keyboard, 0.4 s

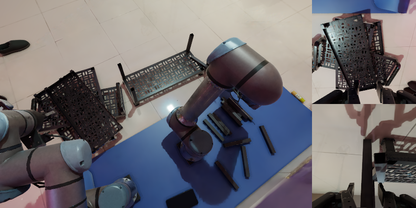R 375 883 708, -49 50 71, -82 0 -57, 48. L -423 581 190, -25 89 38, -86 -3 -50, 36. Camera 1003, 0 92 40, 100 0 0

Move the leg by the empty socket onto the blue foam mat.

R> x40
